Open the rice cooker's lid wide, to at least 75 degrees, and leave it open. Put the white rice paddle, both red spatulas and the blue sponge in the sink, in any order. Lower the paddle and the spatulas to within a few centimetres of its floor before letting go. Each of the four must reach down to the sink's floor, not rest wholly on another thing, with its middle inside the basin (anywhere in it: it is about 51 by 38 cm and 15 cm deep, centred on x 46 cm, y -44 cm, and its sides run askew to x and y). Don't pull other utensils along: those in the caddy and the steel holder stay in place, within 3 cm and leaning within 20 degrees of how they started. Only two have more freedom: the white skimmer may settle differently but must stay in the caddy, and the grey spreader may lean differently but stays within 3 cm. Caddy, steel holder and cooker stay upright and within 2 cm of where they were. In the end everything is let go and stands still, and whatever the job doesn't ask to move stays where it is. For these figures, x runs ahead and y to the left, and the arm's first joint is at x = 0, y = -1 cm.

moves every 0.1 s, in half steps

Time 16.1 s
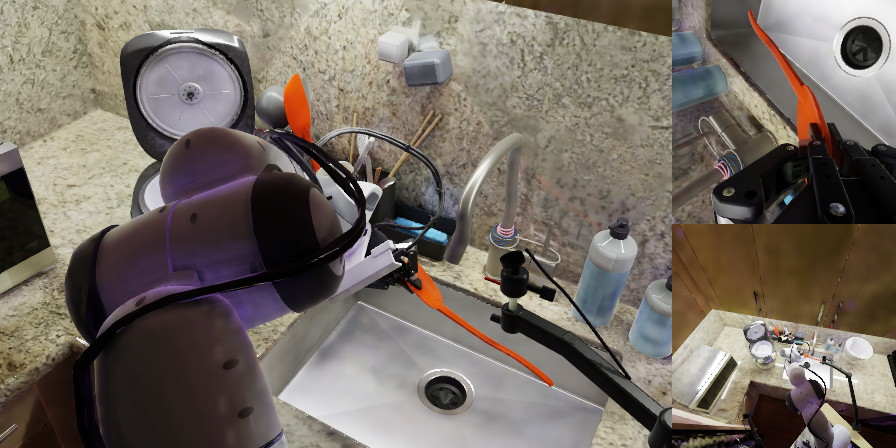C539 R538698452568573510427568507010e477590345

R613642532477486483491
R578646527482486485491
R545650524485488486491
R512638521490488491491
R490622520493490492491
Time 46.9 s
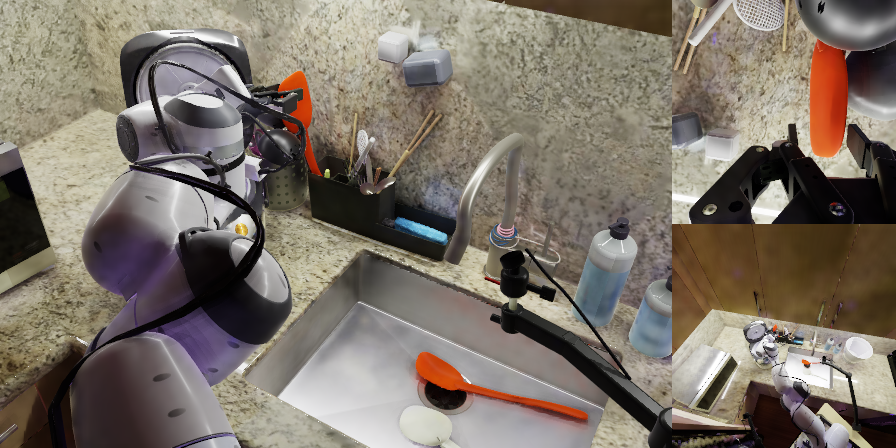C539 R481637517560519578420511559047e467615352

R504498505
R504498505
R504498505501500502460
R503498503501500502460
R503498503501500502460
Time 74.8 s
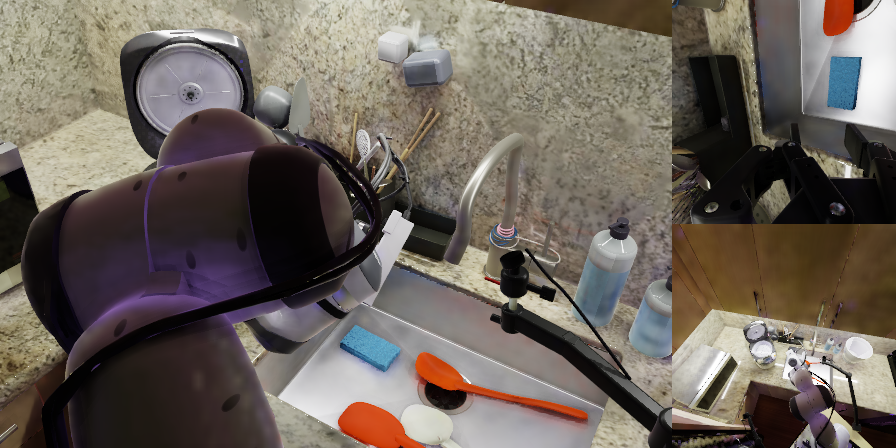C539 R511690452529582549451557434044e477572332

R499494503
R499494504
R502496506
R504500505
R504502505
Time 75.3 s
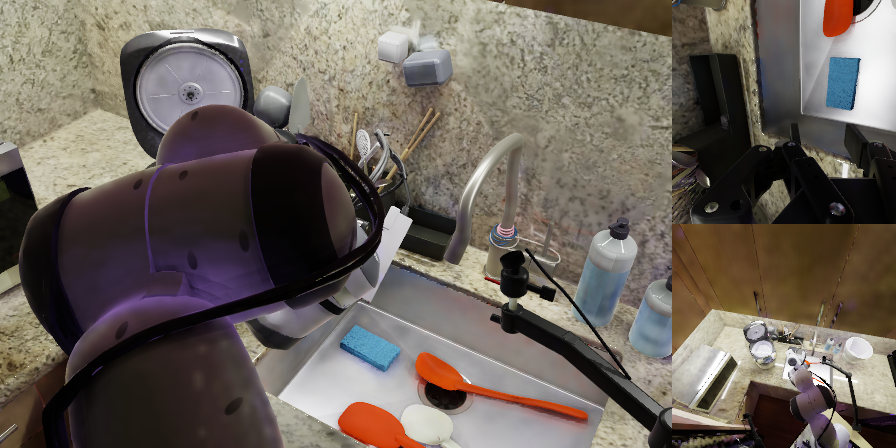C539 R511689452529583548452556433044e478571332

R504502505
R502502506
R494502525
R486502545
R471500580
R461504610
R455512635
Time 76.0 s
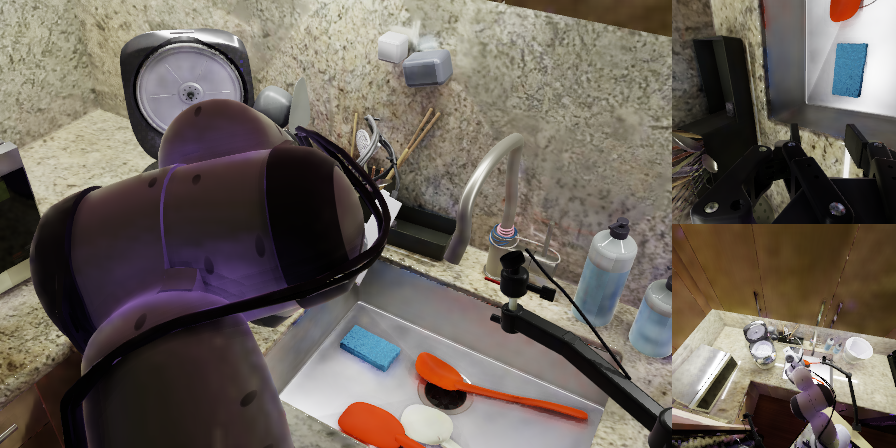C539 R506686460529583547452555432044e479574334

R451520649
R454528646
R459534640
R467536620
R472534606
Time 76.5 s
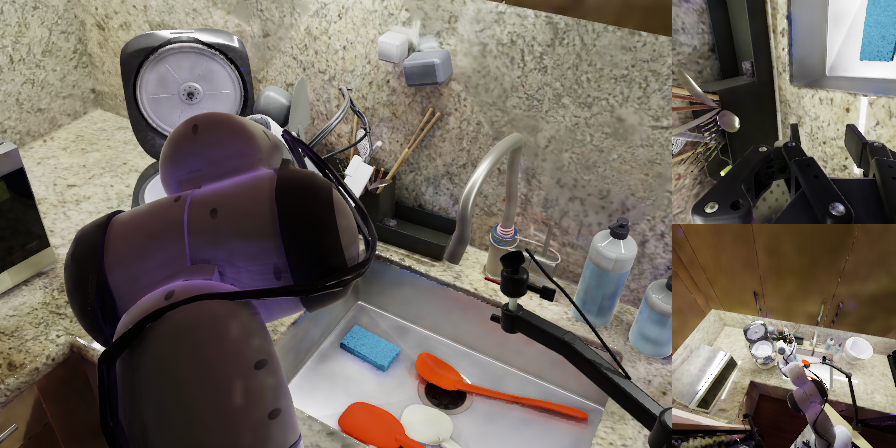C539 R498685480529583547452555432044e479585343

R479532584
R484530567
R490528548
R493528534
R494528524
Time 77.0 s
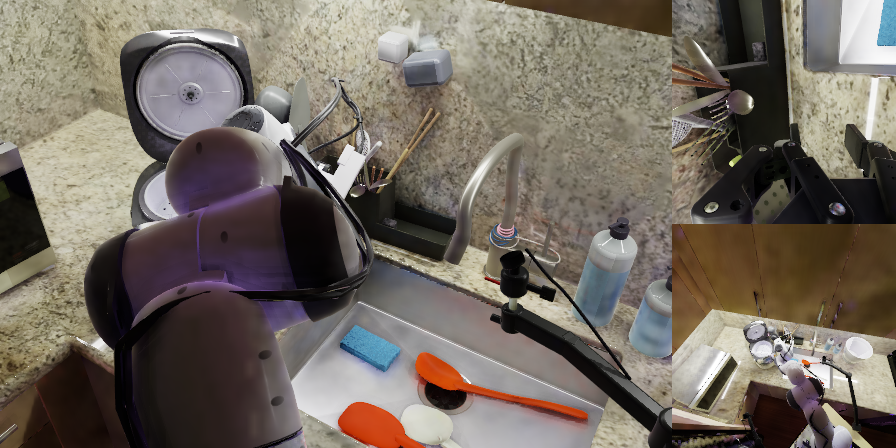C539 R496686488530583547452556433044e479592348

R495528517
R495526515
R494526513
R494526513
R493528511
R493528511
R493528511
R493528511
R493528511
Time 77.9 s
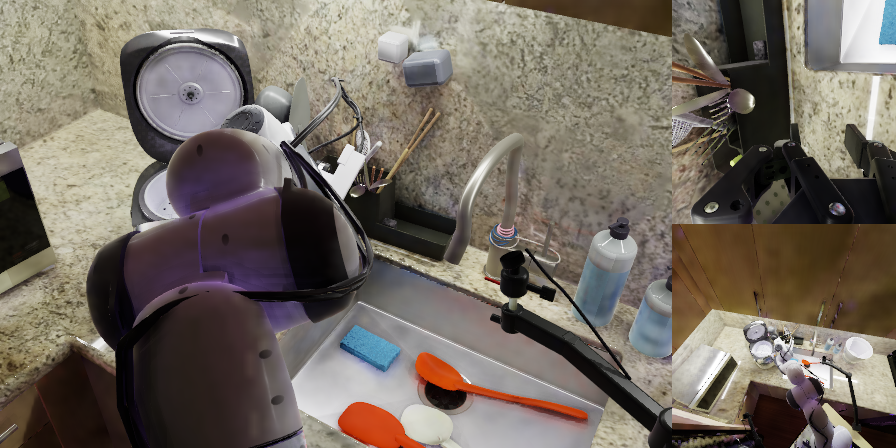C539 R496686488530583548452556433044e479593348

R495526510
R497518510
R499508509
R500498506
R501494502
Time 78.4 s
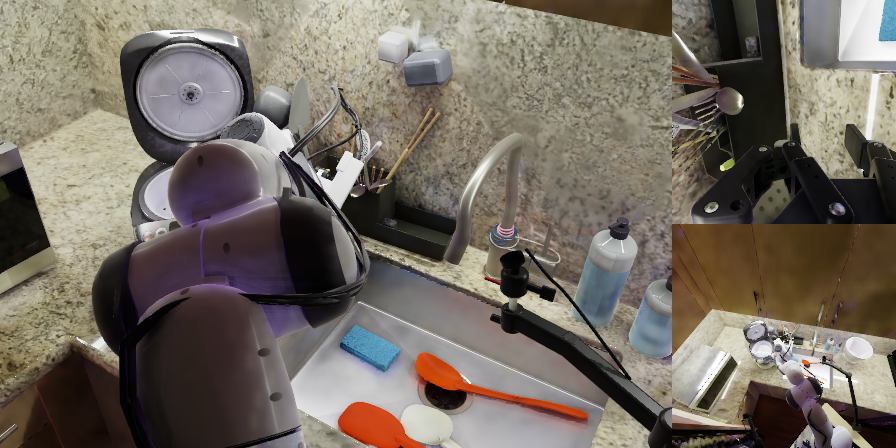C539 R495690490529583547451556432044e479597350

R500492500
R499494498
R499494498
R499494496
R501496496
R501496496
R501496496
R501496496
R509490514502500495460
R519484529506498492460
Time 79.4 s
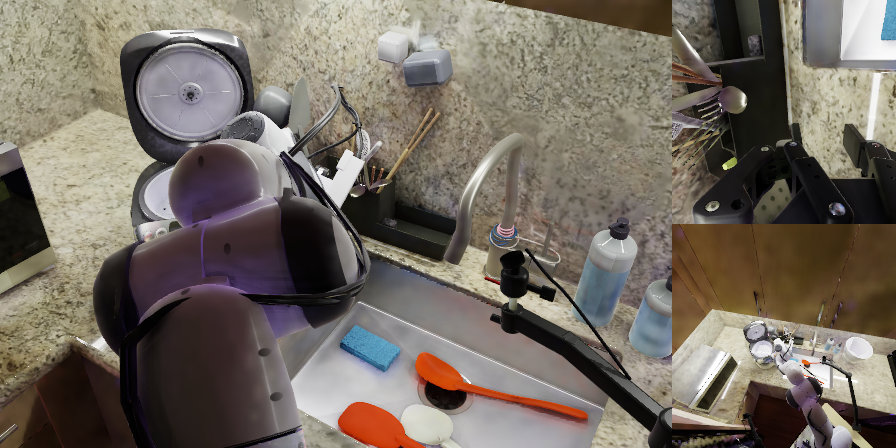C539 R495689491530583548452556433036e479598350

R532478548507498485460
R541476562508498482469
R544478563508498480479
R539482562508498480488
R535486549507498483500
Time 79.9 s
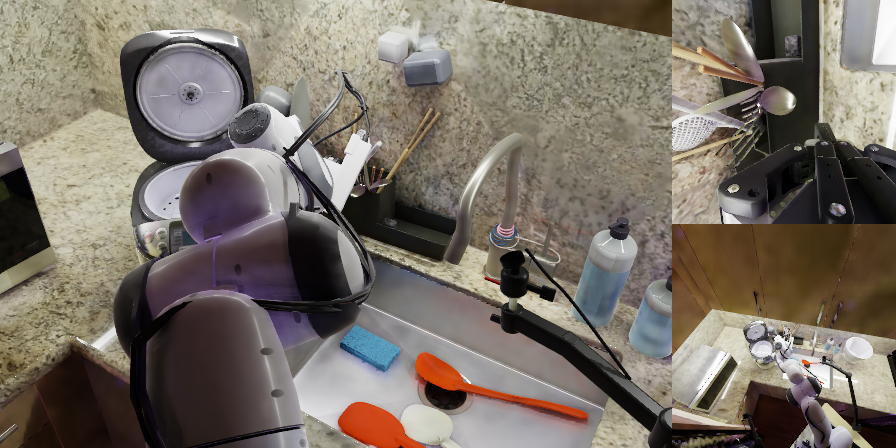C539 R501686499534579552456562435000e481604353

R530488536505498485500
R528490520502498489500
R529490509501500491500
R528490501501500491500
R527490497502500493500
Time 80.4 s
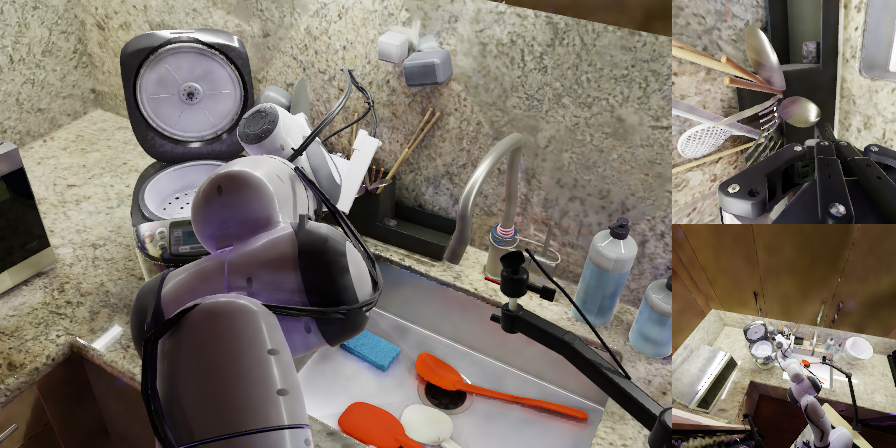C539 R506686502536577553458564435000e483608354

R526490495500500494500
R525492493500500494500
R526492491500500494500
R526492491
R528492488
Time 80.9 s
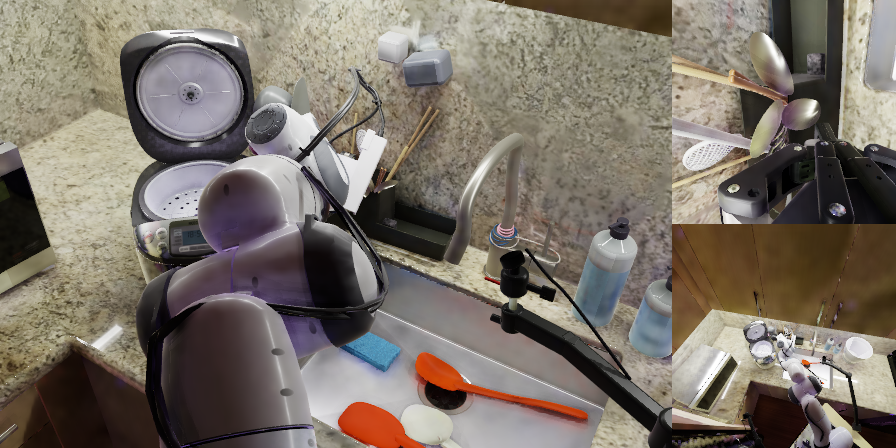C539 R509686502537577552459564435000e484608355

R527492486
R527490486
R524490485
R519488487
R512486487
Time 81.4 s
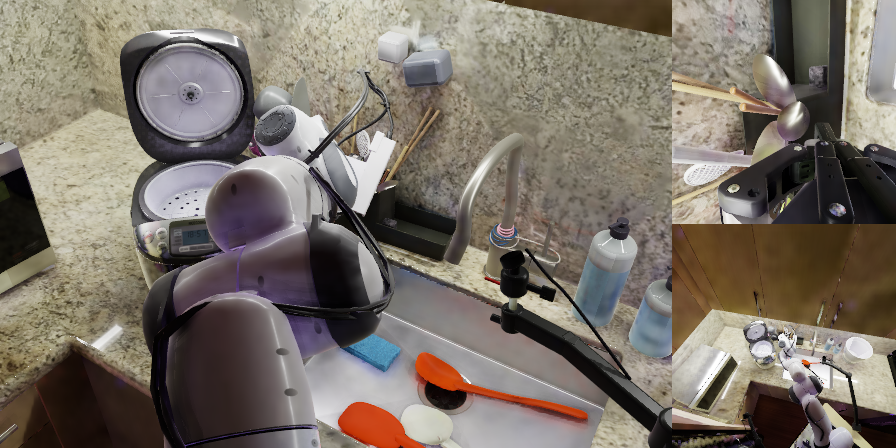C539 R513687501538577552458564435000e485608355

R507484489
R504484488
R502484489
R502484489
R502484489
R502484489
R502484489
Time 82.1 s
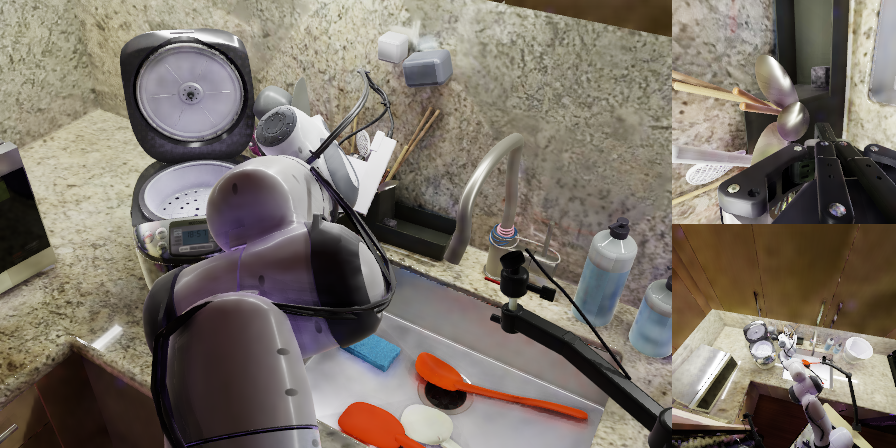C539 R513686502538576553460565435000e485608355

R503488486
R505496483
R503504484
R500510489
R500510494
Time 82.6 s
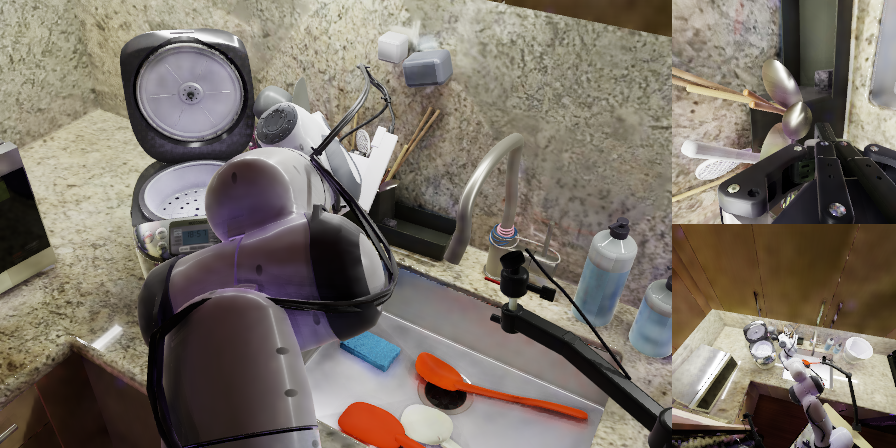C539 R514683500538576553461565435000e485605354

R499510498
R500508500
R500508500
R499506503
R499506503
R499506503
R499506503
R501506502
R501506502
R501506502
R488500490
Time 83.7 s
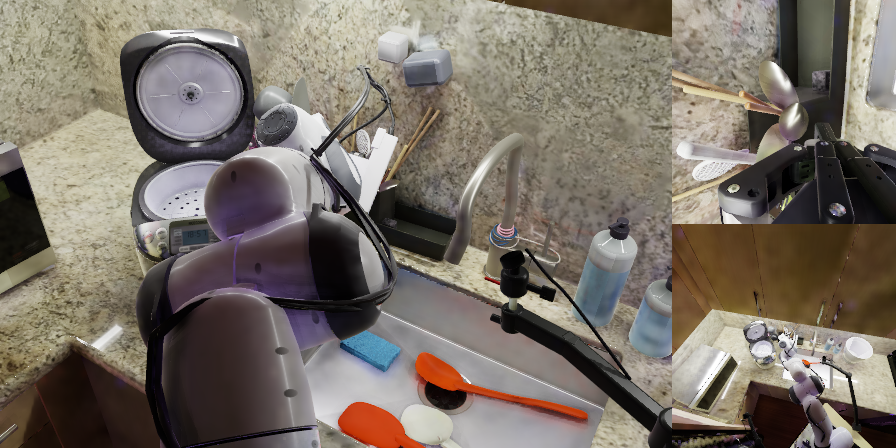C539 R514684500538576553461565435000e484603353

R476494475
R464486453502502499540
R457480434500502500540
R455476410499502503540
R457474392499502503532
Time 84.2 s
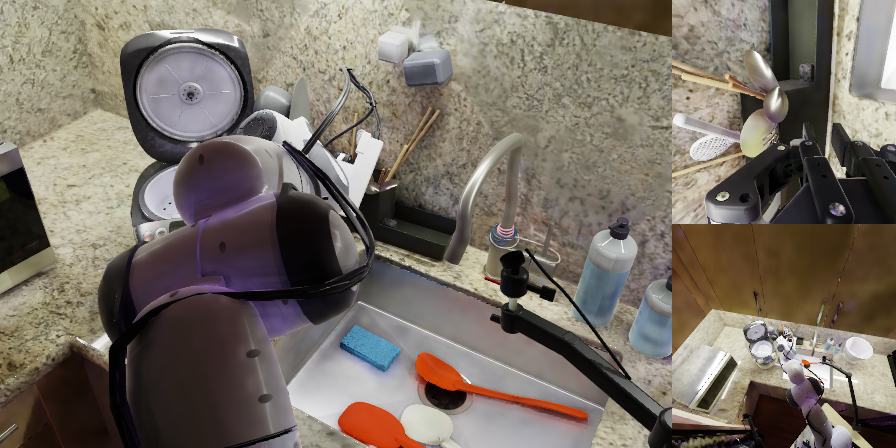C539 R507681492539575554462566435025e479595348

R461474384499502503522
R465476385497504503513
R470480398
R474480416
R482484438
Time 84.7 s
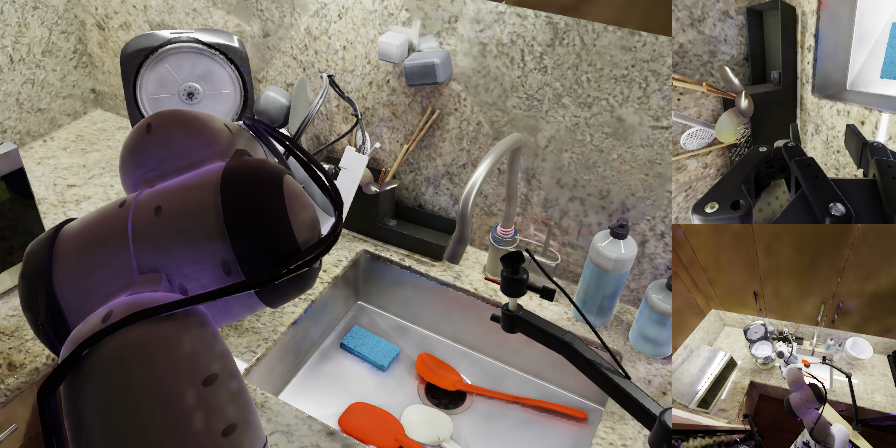C539 R501677475538576553461565435043e472580338

R487486458
R494490479
R499490496
R500492506
R500490513
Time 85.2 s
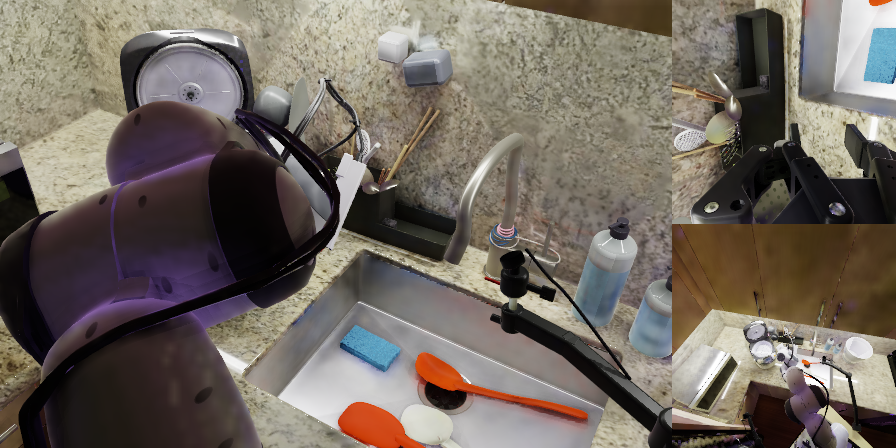C539 R500677469538577552460564434043e471576334

R501490515
R500490517
R500490517
R500490517
R500490517
R500490517
R500490517
R499492515
R500494513
R501500508
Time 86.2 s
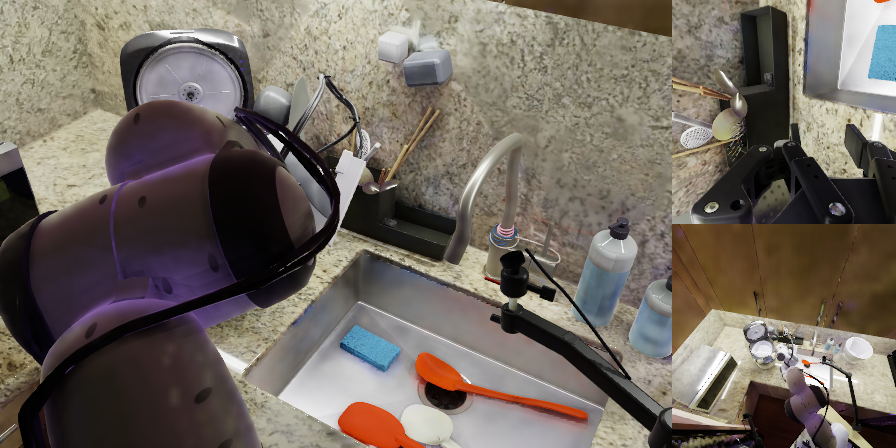C539 R499675470538576553460565435043e471576334

R502502506
R502504506
R502504506
R502504506
R502504506
R502504506
R502504506
R504504505
R504506505
R503506503
R503506503
R503504503
R503504503
R503504503
R505500507506506504514
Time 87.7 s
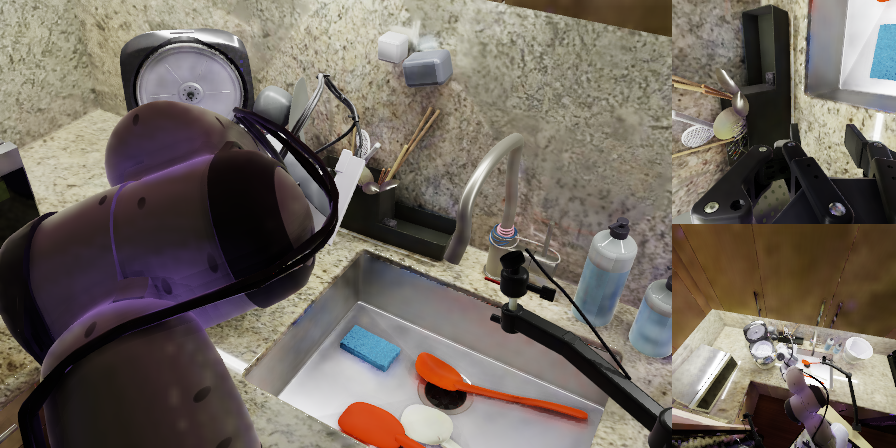C539 R500675471538576553460565436044e471576334

R506498511510510511514
R507492521518518521512
R508488527528522530500
R511484536536530542500
R515484541541534549500
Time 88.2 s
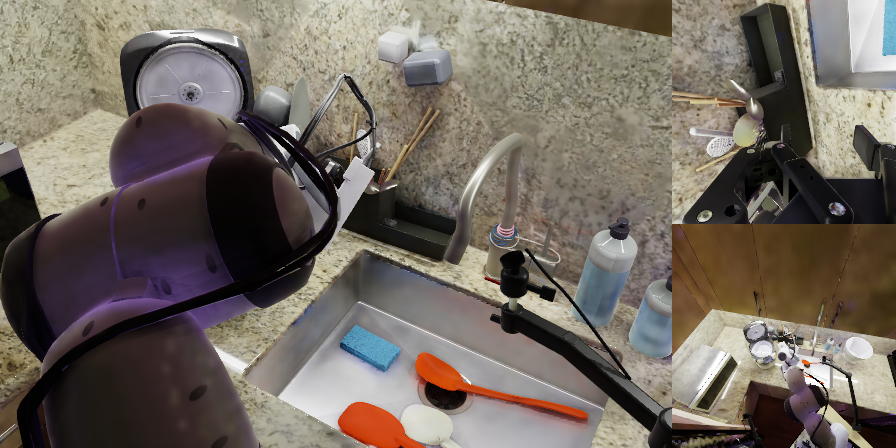C539 R501673474534573559443566451058e471578335

R516484545545538554500
R519482546547540555500
R519480548547542555500
R520480550547542555500
R518478551547542555500
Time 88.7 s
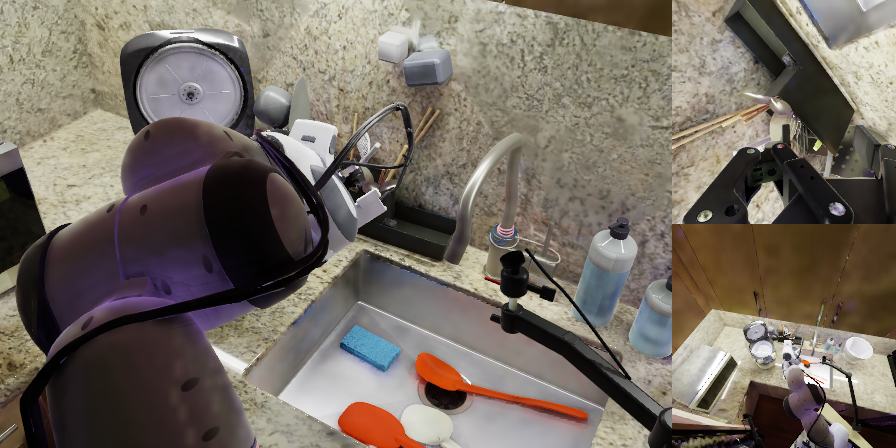C539 R504669482528565570414550487058e471582339

R518478551549542553500
R519480548545538550500
R520482544541536545500
R518490545537530538500
R521496548533528533500
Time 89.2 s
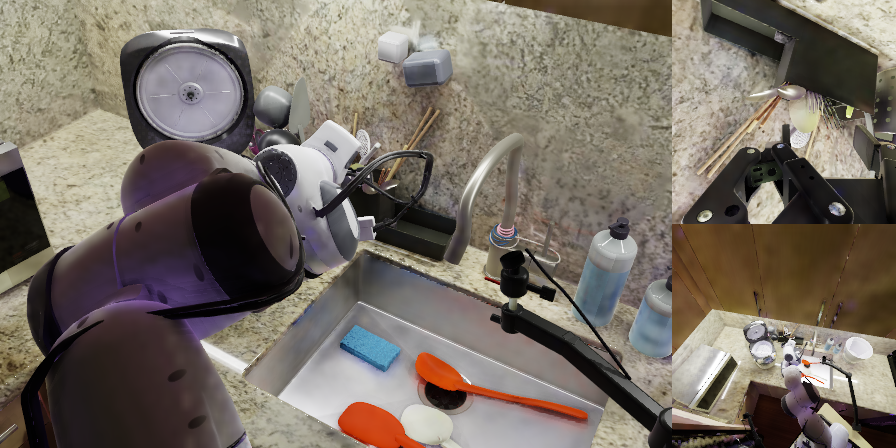C539 R506666488527556578404524516058e468588342

R523506551529524528500
R524516555525520523500
R524516549521514516500
R526514542517510513500
R523506530513506508500
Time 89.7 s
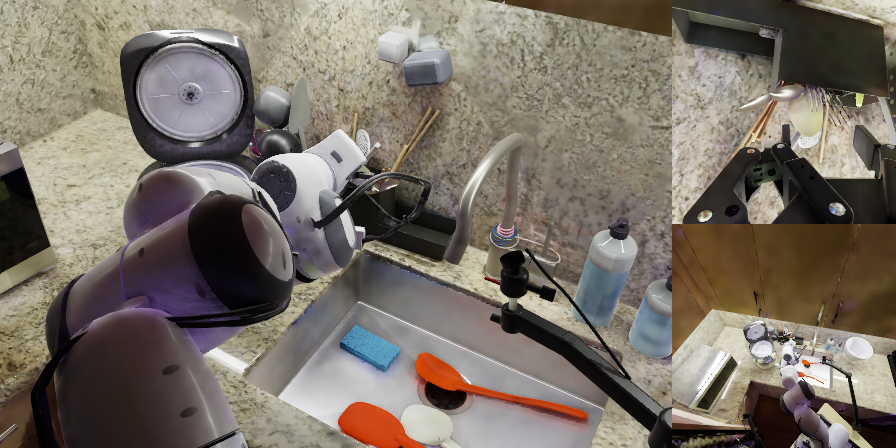C539 R507669496529550582405507529058e467598347

R522500520510504505500
R517496513508504504500
R516494509505502502500
R517494505
R518496504
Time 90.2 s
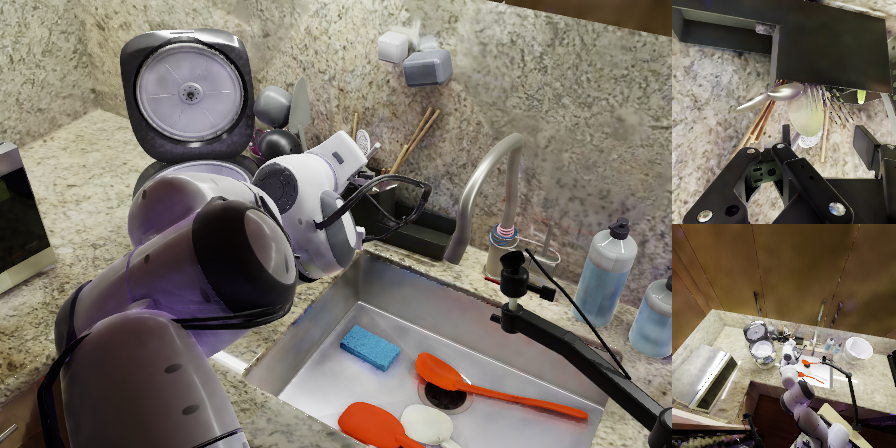C539 R507669498529549582405506530058e468601348

R518496502
R518498502
R518498502
R518498502
R521494516504500501491
R523492530504496499491
R526492542502494499493
R524494549501492497500
R521500548499492496500
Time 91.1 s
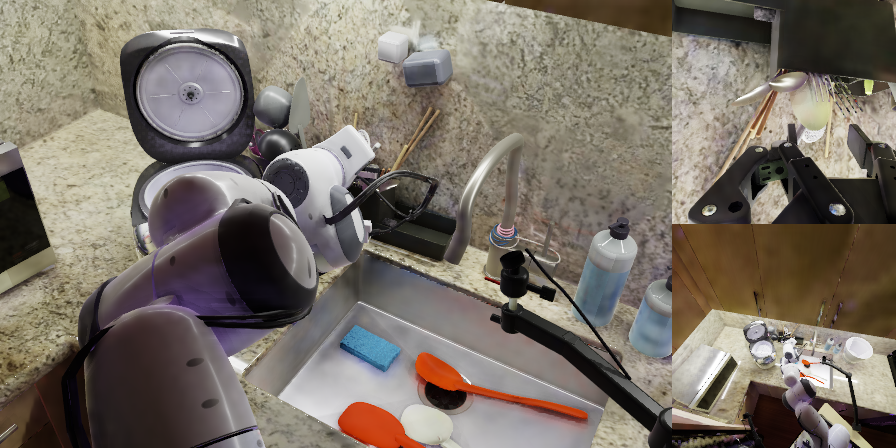C539 R510668502528547584404504529048e472603350

R520504544498492494500
R514512540496494495500
R513516536496496495500
R511516532496496495500
R510516528497496497500
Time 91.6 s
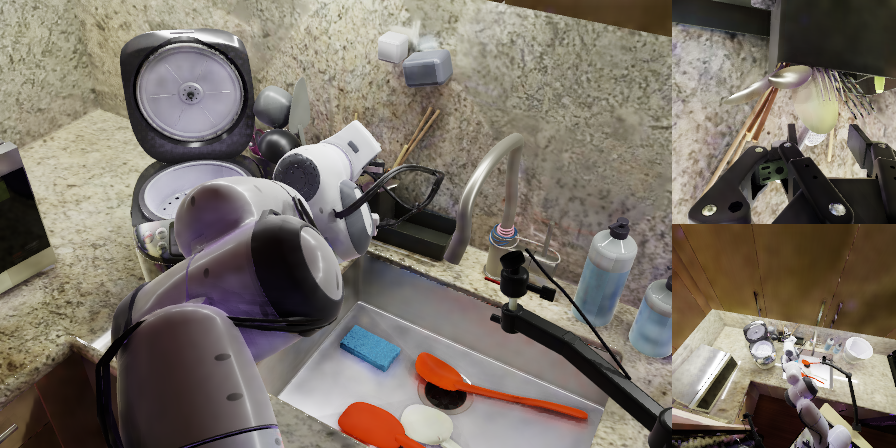C539 R512669508526547585404504527048e477608353

R510512522
R510508516
R510502509496498495500
R508502506496498495500
R508502504496498495500
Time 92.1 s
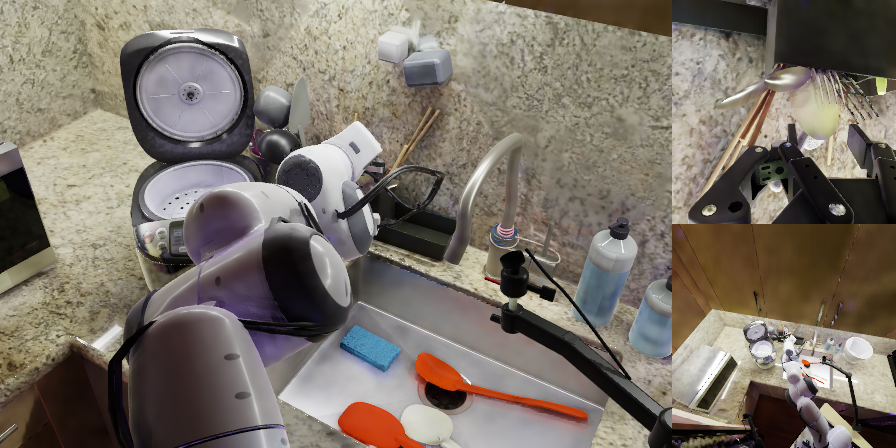C539 R512670510526546585404504527048e479611354

R508502504496500495500
R510502503494500496500
R510502503494500496500
R511500500
R511500500
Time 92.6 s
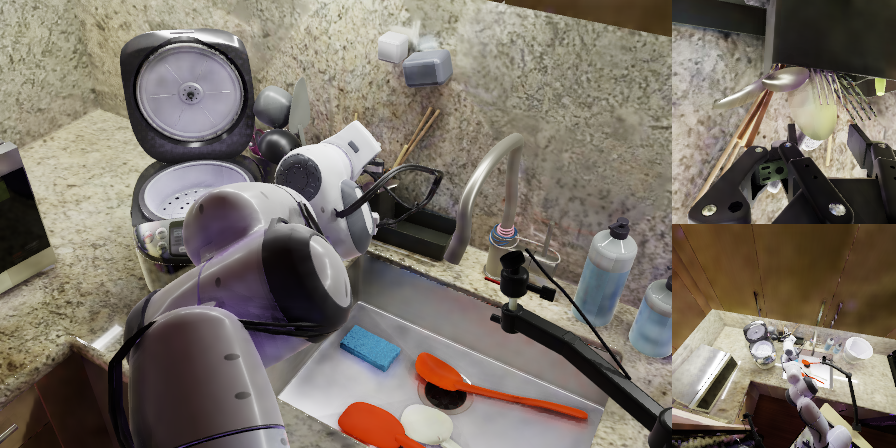C539 R512670510526547585404504527048e479611355

R511500500
R511500500
R515502501
R520504501
R522508503
R521512505
R518514508
R514516510
R512514509
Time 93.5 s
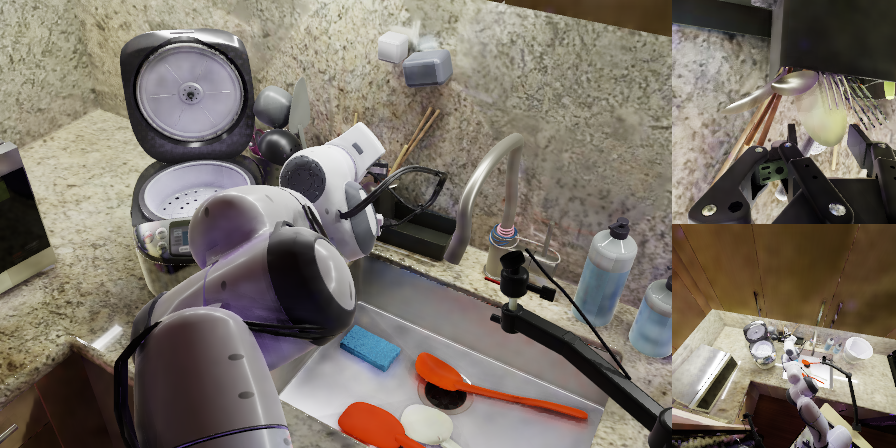C539 R514671511526546585404505527048e480613355

R509512507
R508510504
R508508504
R507508502
R507508502
R507508502
R507508502
R507508502
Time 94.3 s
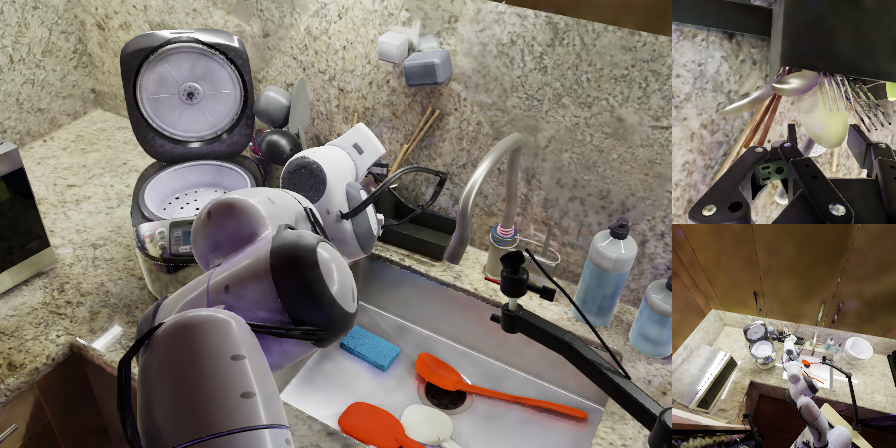C539 R514672512526546585404505527048e481614355

R506508500495498498460
R506508500495498498460
R506506500497498497460
R507502502497498497464
R506502500497498499466
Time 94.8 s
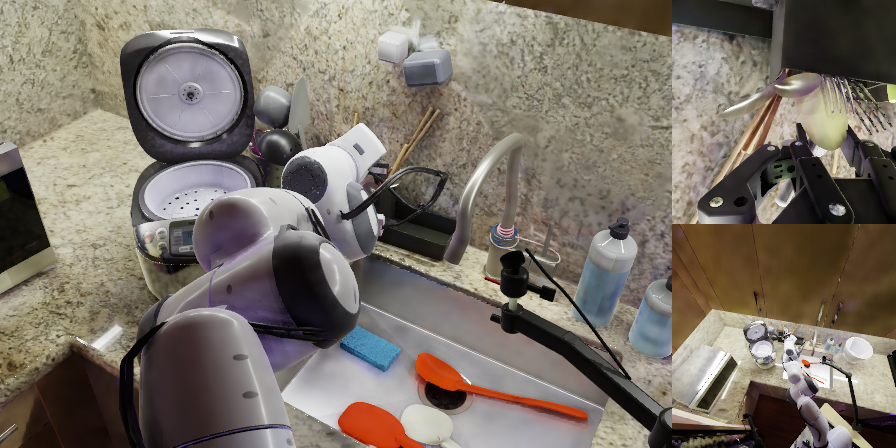C539 R514672512526547585404505527033e481614355

R506504500497498499467
R504504501497498499467
R504504499
R504506499
R504506499
R504506499
R504504499
R504504499
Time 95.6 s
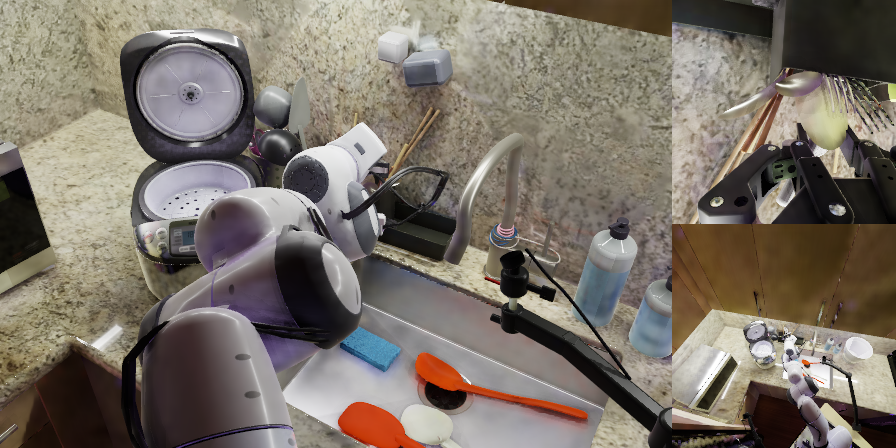C539 R514672512526547585404505527033e481614355

R504504499
R504504499
R504506499
R504506499
R504504499
R504504499
R504502499495506504490
R506500498494510506490
R508498497491516512490
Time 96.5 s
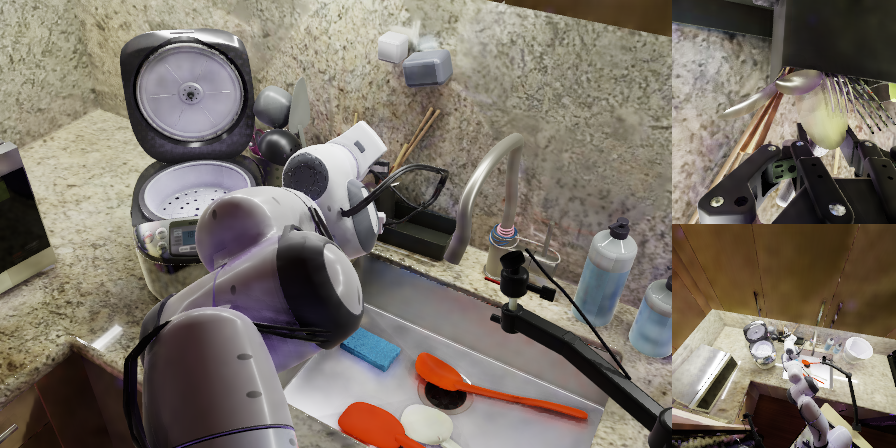C539 R515672512526548584404505527032e481614355

R508496497491520516490
R507494495492522518490
R504494494492522518490
R504490492493522517473
R504488494493524517480
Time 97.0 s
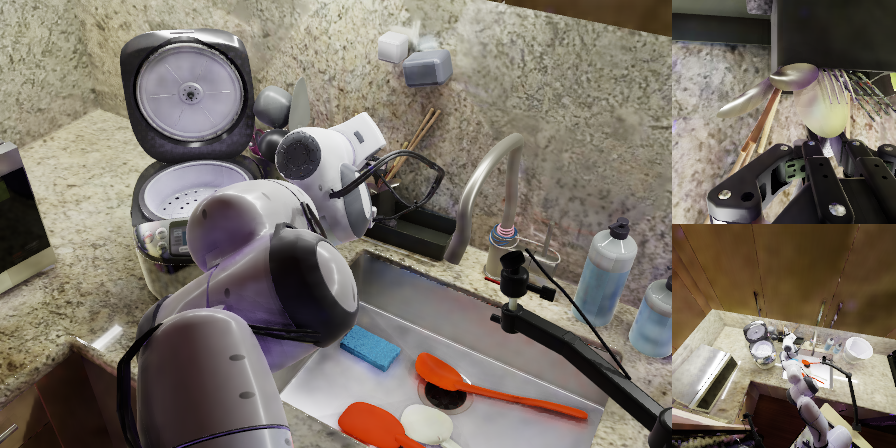C539 R515671513530554579407497537016e480614355

R509494490491524516483
R500500500500500500485
R500500500500500500486
R504504499500498500486
R506504498
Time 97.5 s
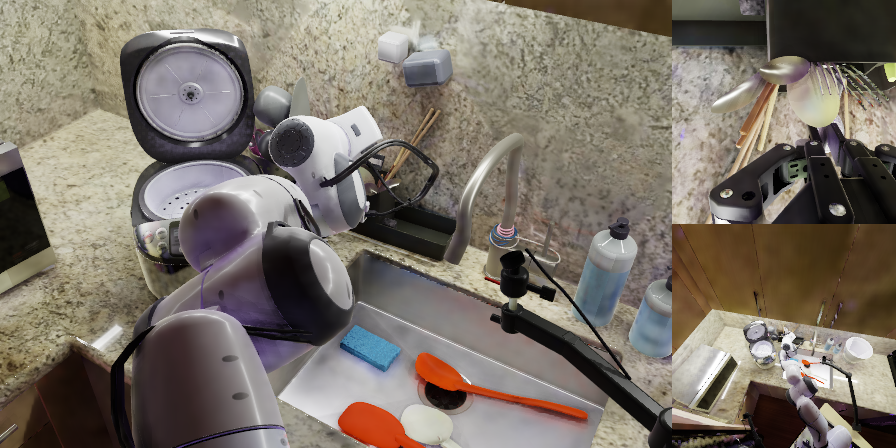C539 R514669513531555577409495540014e480614355

R506504498
R506504498500500500518
R506504498500500500518
R506504498500500500518
R504502499500500500509
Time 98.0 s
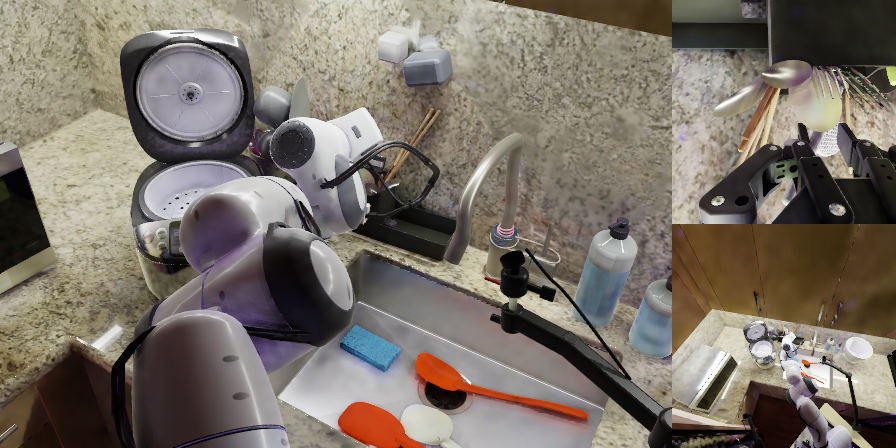C539 R515670513531556577409495540031e480614355

hold
R500494500
R500494500
R500494500
R500494500
R500494500
R500494500
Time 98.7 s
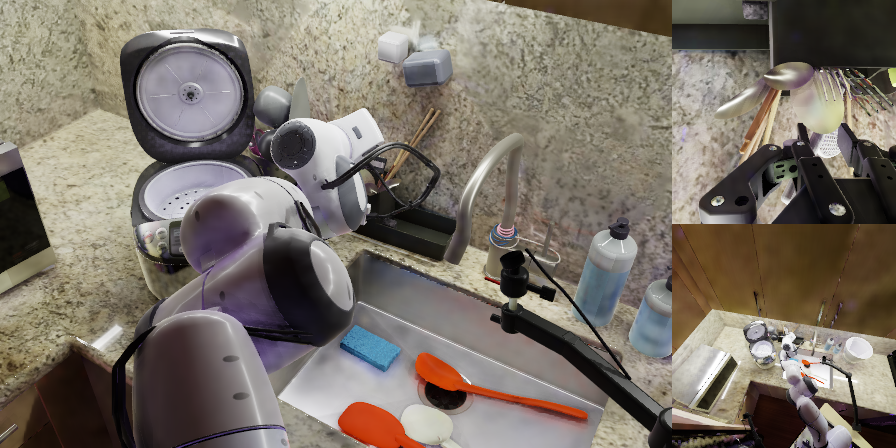C539 R515671513531556577409495541031e480614355

R500494500502500499518
R498494501502500499518
R498496501502500499516
R498496501502500499506
R498496501
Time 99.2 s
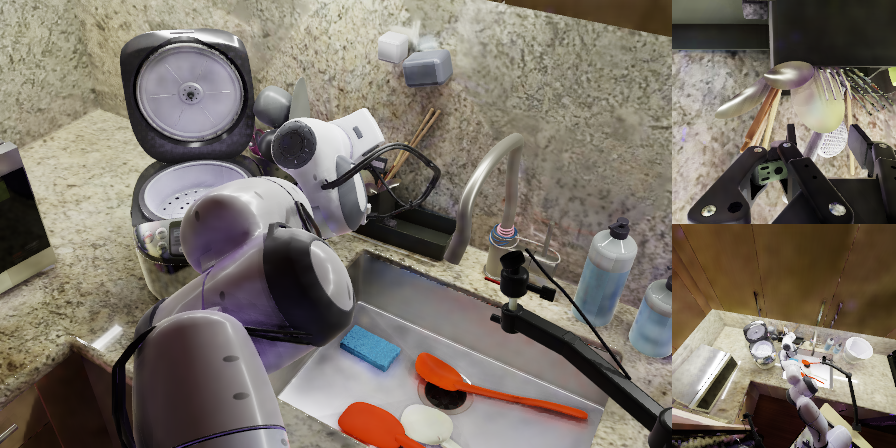C539 R515670513531556577409495541049e480614355

R497496499
R497496499
R497496499
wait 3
R498500494499498496500
R499502490497494492500
R499506485497492491500
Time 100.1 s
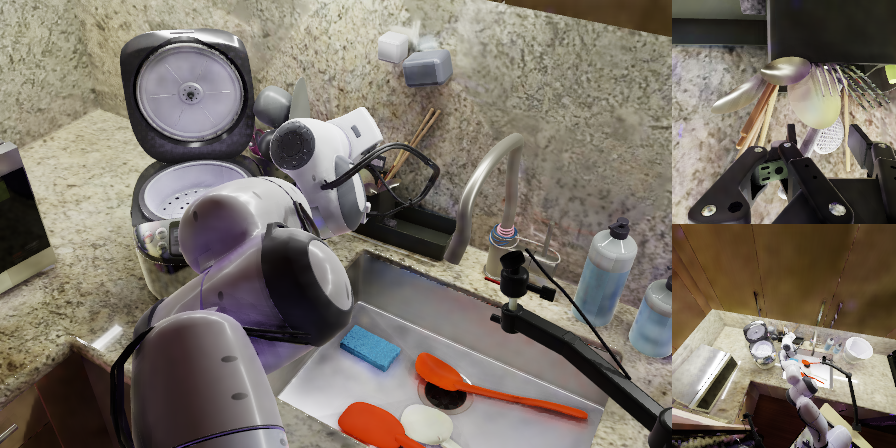C539 R514670513531555578408496539049e479614355

R502506482496490489500
R501506478494490489500
R498504477494490489500
R494502477493490492500
R491500476493490492500
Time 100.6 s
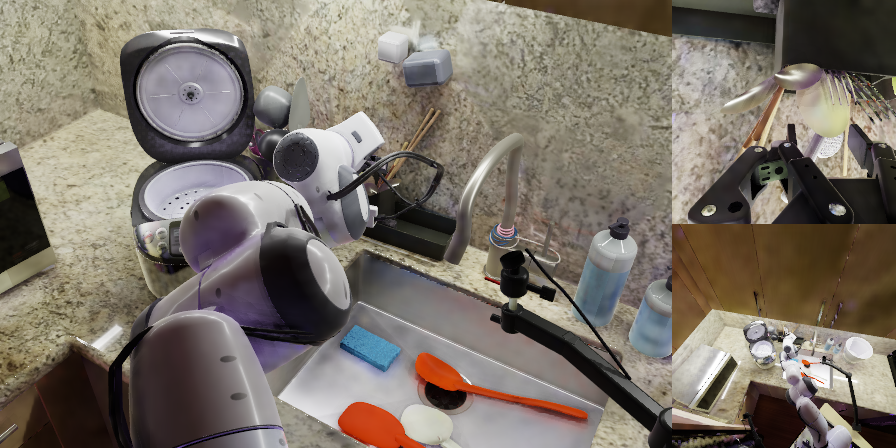C539 R515671512530553579406503534049e479614355

R493500479492494496500
R493498481493496498500
R494498483494498500500
R493498486
R493500487
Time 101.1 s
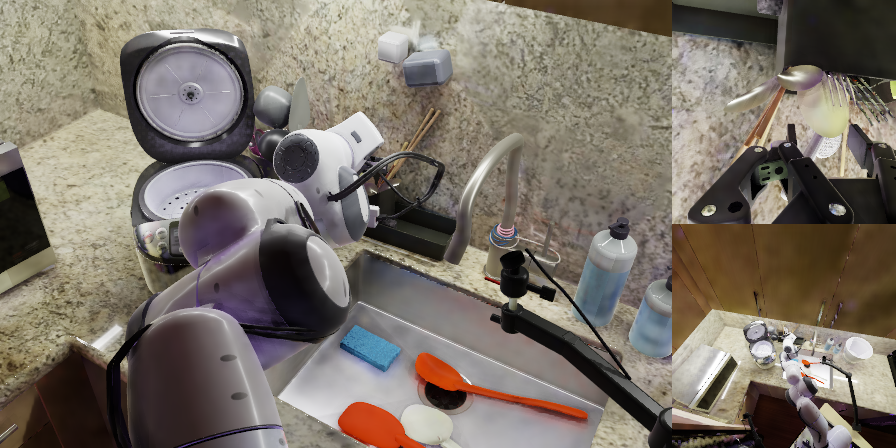C539 R515671511530553579406505532049e479612355

R493500487
R495500487
R495500487
R496500489499498498500
R497502491504498494500
R497504491507498491500
R499508492509500490500
